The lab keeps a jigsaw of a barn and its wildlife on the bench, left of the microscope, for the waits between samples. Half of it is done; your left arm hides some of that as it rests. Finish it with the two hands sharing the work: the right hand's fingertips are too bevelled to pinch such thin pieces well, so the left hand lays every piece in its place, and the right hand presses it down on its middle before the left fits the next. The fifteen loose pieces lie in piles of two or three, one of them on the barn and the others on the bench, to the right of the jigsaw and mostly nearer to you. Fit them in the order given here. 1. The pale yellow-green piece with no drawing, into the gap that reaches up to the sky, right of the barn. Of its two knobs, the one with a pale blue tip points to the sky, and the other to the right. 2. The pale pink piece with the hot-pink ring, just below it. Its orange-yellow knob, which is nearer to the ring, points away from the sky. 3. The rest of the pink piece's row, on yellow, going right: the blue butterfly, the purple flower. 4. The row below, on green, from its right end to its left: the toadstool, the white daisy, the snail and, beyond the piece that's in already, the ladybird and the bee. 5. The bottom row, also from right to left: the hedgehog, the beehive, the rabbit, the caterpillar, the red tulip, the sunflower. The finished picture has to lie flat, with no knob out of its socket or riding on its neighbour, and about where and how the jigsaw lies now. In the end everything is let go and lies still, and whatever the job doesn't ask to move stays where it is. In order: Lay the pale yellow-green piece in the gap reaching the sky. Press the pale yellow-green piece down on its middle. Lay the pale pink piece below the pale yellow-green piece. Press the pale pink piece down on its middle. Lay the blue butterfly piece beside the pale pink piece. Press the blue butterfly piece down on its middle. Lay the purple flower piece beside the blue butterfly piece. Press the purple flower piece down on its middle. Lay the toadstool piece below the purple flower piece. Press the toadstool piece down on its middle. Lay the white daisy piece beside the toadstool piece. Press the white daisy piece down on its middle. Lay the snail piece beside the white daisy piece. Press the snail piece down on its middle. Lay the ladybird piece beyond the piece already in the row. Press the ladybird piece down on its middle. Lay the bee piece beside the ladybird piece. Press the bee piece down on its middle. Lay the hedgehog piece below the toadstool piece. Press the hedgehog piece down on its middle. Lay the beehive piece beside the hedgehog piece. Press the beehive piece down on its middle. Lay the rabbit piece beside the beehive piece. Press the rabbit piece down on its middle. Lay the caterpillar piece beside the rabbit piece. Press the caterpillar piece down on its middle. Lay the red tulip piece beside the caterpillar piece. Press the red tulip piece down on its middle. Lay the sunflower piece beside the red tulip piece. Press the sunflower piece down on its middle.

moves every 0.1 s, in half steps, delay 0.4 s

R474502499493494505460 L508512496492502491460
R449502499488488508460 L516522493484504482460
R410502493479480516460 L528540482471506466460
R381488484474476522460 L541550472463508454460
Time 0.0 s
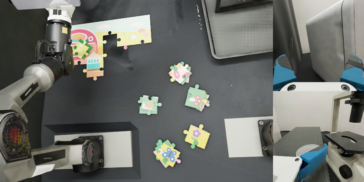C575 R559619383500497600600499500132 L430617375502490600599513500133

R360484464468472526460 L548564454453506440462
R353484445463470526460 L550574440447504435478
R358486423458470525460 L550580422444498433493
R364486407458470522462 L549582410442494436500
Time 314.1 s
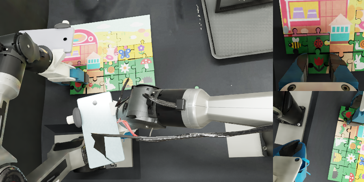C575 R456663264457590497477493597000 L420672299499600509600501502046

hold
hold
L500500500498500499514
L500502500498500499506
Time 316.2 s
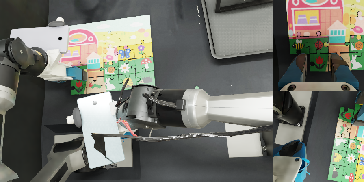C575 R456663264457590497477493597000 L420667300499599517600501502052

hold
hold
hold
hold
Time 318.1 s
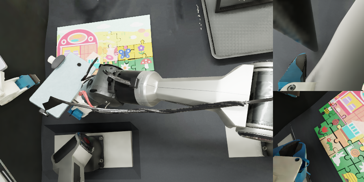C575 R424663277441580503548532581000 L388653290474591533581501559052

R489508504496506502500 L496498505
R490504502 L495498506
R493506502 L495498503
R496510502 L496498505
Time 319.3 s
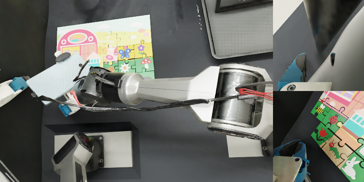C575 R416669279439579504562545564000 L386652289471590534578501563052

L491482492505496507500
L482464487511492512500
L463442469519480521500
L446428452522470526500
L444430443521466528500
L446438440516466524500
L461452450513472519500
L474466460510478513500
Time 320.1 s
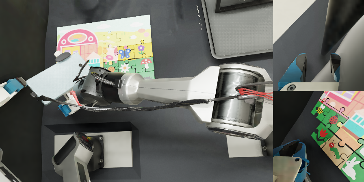C575 R416669279439579504562545564000 L382646286463585537573502568052

L487478478505488509500
L495488491503496505500
L498494496
L498494496
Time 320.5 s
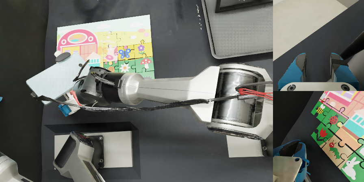C575 R416669279439579504562545564000 L374637277446577536559504581052

L500496500
L502496501
L502496501
hold
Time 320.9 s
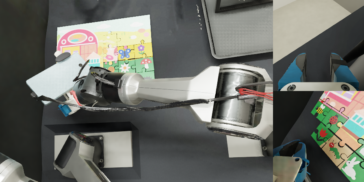C575 R416669279439579504562545564000 L372635275443574535556504583052

hold
hold
hold
hold
R498494509507490498500
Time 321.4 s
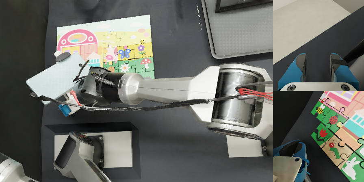C575 R416669279439579504562545564000 L372635275443574535556504582052

R496486515517482496500
R496478530529468490500
R501476543537458484500
R511482561547450474500
R521488572551446470500
R532512571547450466500
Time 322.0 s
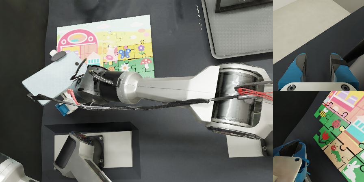C575 R414666280438579504558542569000 L372635275443574535556504583052

R539534566538456464500
R537550544524470468500
R532556527513482475500
R525552513505492481500
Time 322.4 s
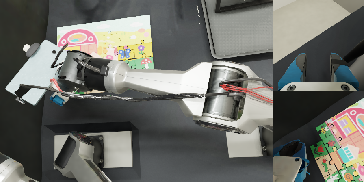C575 R413661288444583508540519590000 L372635275443574535556504583052

R519546508502496486500
R518540507501498490500
R516536506501498490500
R519534505501498490500
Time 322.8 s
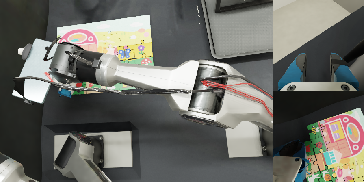C575 R417666295455589510527503596000 L372635275443574535556504583052

R519536505501498490500
R519532505502498491500
R519530505501498493500
R516526506501498493500
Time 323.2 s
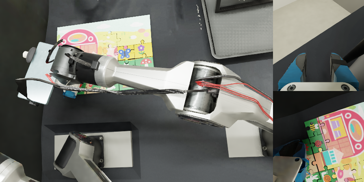C575 R418671295458590509526502597000 L372635275443574535556504583052

R516526506501498493500
R516524506501498493500
R516524506501498493500
R516524506501498493500
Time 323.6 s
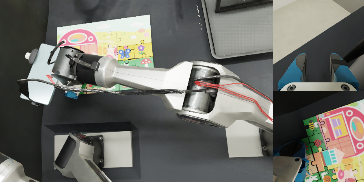C575 R419673294459591509526502596000 L372635275443574535556504583052

R517526504501498493500
R513510506501498496500
R508492506501498498500
R506480508503500500500
R505470507503500503500
R502446507504500508500
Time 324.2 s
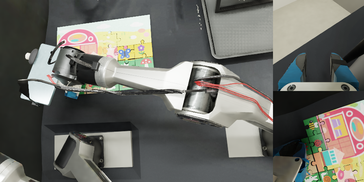C575 R419673294459591509526502597000 L372635275443574535556504583052

R498422509504500511500
R492426506505500512500
R489440504504500511500
R492456501502500507500
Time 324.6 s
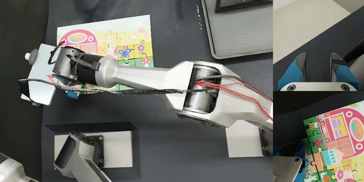C575 R419672295459591509525501597000 L372635275443574535556504583052

R493466499502500507500
R492468501502500507500
R492468501501500506500
R492472501
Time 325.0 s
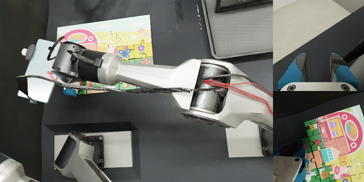C575 R419667296457589511525501597000 L372635275443574535556504583052

R494478501
R498488499
R500494500
hold
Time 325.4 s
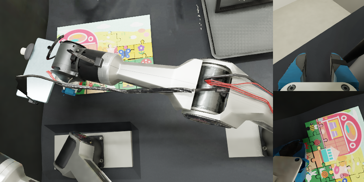C575 R419665296455589511525501597000 L372635275443574535556504583052

hold
hold
hold
hold
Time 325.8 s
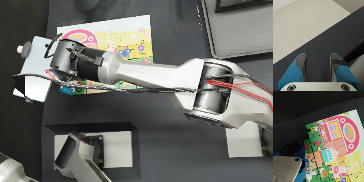C575 R418663296454588511525501597000 L372635275443574535556504583052

R509482492500502503500 L500500500500500500505
R518460484501504506500 L500500500500500500505
R537428471499506510500
R545404462500508516500
R564390452500508518500 L517498520508500496500
R576386446499508520500 L535496539516502493500
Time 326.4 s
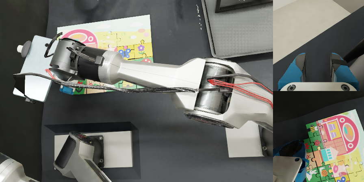C575 R420661296454588511525501597000 L372635275443574535556504583055

R591394443498510522500 L569508573526504478500
R601404444498510522500 L594520594532506464500
R613422443496510523500 L614528600530506455500
R619434445495510522500 L625536597524506447500
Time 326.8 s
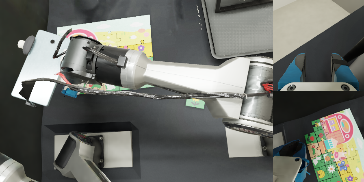C575 R429645290449585513529503596000 L374635277443574537557502582056

R627452447494510523500 L637536588516504443500
R633466450492508525500 L641538578507504441500
R636488452491508526500 L648538563497500441500
R638506453490508528500 L650536552491500443500
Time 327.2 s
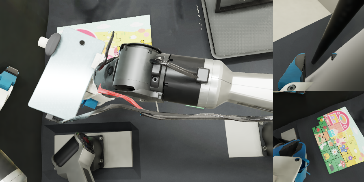C575 R447629281440579515533508594000 L389636293458573553559478577056

R632532457488508529500 L658532538485498446500
R630550460488506529500 L659528531481498451500
R615576465486506530500 L663526516477496455500
R604592469484504531500 L662528505472494461500
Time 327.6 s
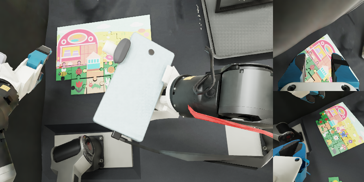C575 R471623273431570515536516592000 L412641306484579559552456573056

R576600475484504528500 L664528491469492466500
R553598477484502526500 L660530480466492472500
R528576482486500520500 L656534466465490479500
R514556486489500517500 L654538456463490485500
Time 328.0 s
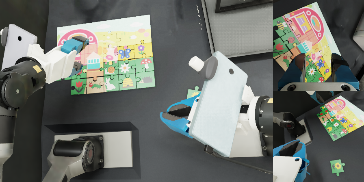C575 R494632266421559514536528589000 L438646312507585551540450577056

R501528493494500510500 L648538444465488492500
R495510496496500507500 L645542436467488496500
R494500498 L637548424467488502500
R494496498 L630552419469488506500
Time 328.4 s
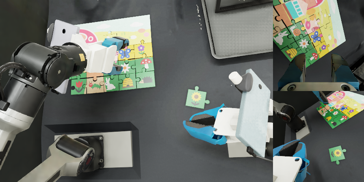C575 R504647263414550511533538586000 L465651309519591536532460586056

R494500498 L602550424474488509500
R494500498 L579546433478490510500
R497500497 L548540449481492513500
L526538459483494514500
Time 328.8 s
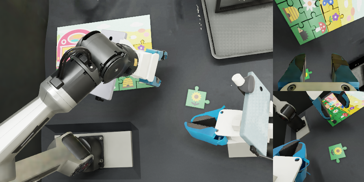C575 R505649263413547511533540586000 L489658299520596520527474593056

L514532467484494513500
L506528471487496513500
L505520475489496509500
L504516480492498506500
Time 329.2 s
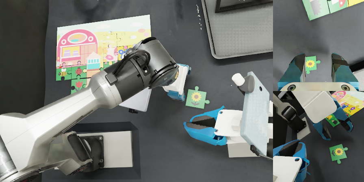C575 R504649262412546511532541585000 L503665291515598511524485596056

L501510483493498505500
L500508484495498506500
L500506487496500505500
L499504489
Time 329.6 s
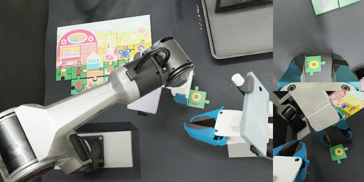C575 R504649262412546510532541585000 L505669288511599506523492597056

L498502490
L496502492
L498502490
L498502493
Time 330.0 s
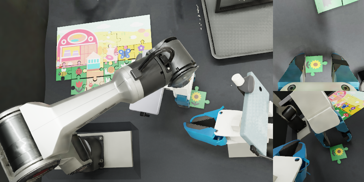C575 R504649262412546510532541585000 L505670287510599504523494597056

L499502494
hold
hold
hold
hold
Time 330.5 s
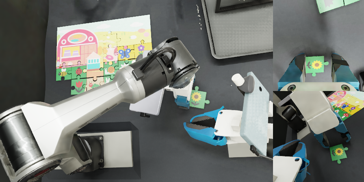C575 R504649262412546510532541585000 L505671286509600503523495597056

L501504496497500503500
L503510490496498505500
L503514487493498505500
L505514488493498505500
L502510491
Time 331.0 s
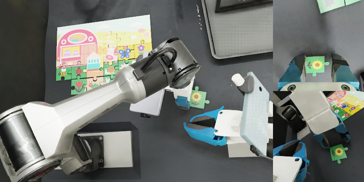C575 R504649262412546510532541585000 L505671286508600503523495597056

L502508494
L501504496
L500504497
L500504497499500502500
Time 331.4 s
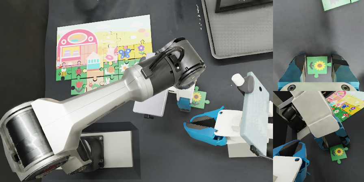C575 R504649262412546510532541585000 L506673284505600500522499598056

L500506497
L500506497
L500504497
L500504497499500502484
L498504499499500502484
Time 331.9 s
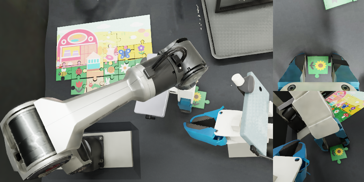C575 R504649262412546510532541585000 L506673283505600500522499598056

L500504500499500502490
L499504502
L499504502
hold
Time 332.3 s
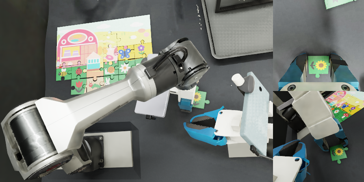C575 R504649262412546510532541585000 L506673283505600499522500598047

L499500502501500498506
L500496503
L502486504504500495500
L505476504504500493500
L503458515507498488500
L498442527511494483500
L484442541511488483500
L469450552509482486500
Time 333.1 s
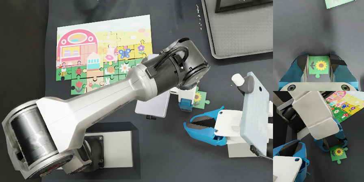C575 R504649262412546510532541585000 L506673283504600499522500598045

L465464551506482490500
L467474543505484494500
L478482526504490495500
L488486514503496497500
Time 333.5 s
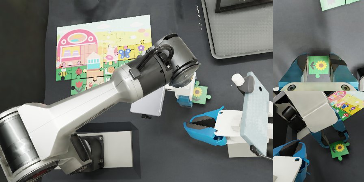C575 R504649262412546510532541585000 L506667286511599503518495598045

L494488508
L493488505
L495488506
L495488506
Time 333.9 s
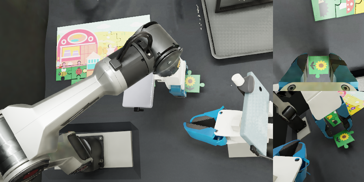C575 R504649262412546510532541585000 L502664292513599505510494599045

L496490505
L499494502
hold
hold
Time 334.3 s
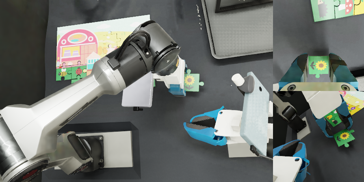C575 R504649262412546510532541585000 L501663293514599506509493599045

hold
L479494516504498498500
L461486535507498498500
R487480503501500496500 L419480563511496499500
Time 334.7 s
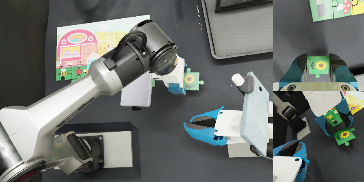C575 R504649262412546510532541585000 L501662293515599506509492599045

R475462505504500493500 L389478580516496500500
R443432509506500487500 L361482582517496504500
R414410512507500485500 L352486577518496507500
R381414518508500484500 L348492563516496508500
R359430523507500482500 L346494554515496510500
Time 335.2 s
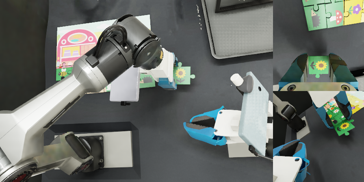C575 R504649263413548511533540585000 L493660298516598509507490599045

R345462527508500481500 L341498537514496512500
R341486529508498481500 L337500523513496513500
R341514529504498483500 L337504505511496515500
R344534531506498484500 L337506492509496518500
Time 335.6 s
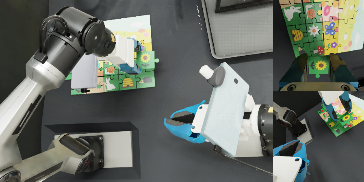C575 R490637264419557512537534587000 L468658309512598517503482598045

R351554532506498484500 L341512472507496519500
R357568531504500485500 L343514457503496521500
R367584535504498485500 L351518438501494521500
R376596537506498487500 L356522426496494520500
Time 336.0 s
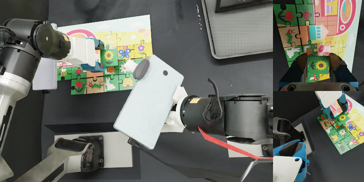C575 R465637269427567514540525588000 L441658311505597523500477597045

R395594532505498488500 L384524430492496516500
R412590528503498490500 L412526437488498511500
R438568524502498494500 L451528465484502500500
R455548520503498497500 L477530486482502490500
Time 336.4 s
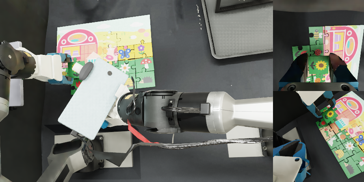C575 R442650273434574515542520588000 L416661302495597523498476597045

R473524514 L494528501482502487500
R484506507 L501524506485500487500
R489496507 L505518504489500488500
R491494505 L506514502491498489500
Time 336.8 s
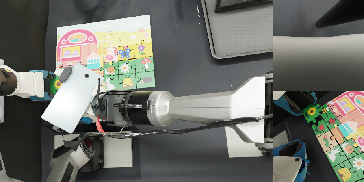C575 R430665277440578515543516589000 L403665293491598517497483599045

R492494506 L505510504494500492500
R493496505 L504506501494500495500
R496498505 L504504501
L504502501
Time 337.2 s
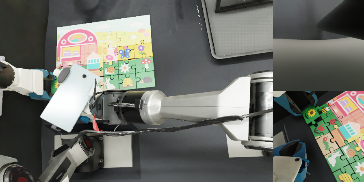C575 R428667278440578515543515589000 L402669293496599509497490599045

L503502503
hold
hold
hold
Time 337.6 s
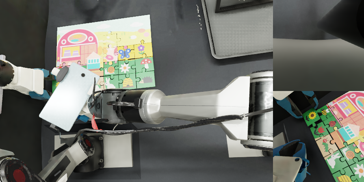C575 R427667278439578516542515589000 L402670293498600508497492600045

hold
hold
hold
L503506500498500496500
